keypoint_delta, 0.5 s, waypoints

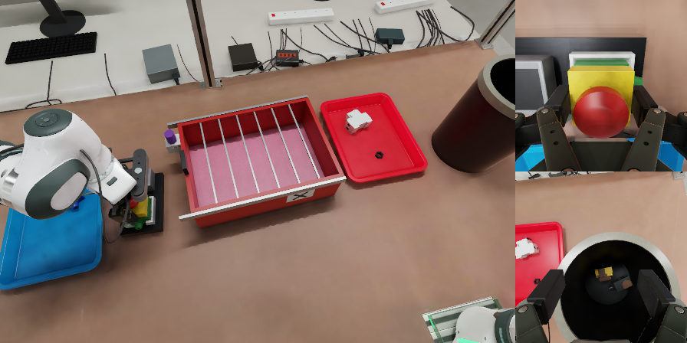R 657 431 559, -5 86 50, 99 0 11, 82. L -343 714 287, 0 100 0, 15 0 -99, 63. Camera 790, -1 88 48, 100 1 0

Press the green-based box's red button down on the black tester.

R500500500496500499505500501 L500500499504500481498500519
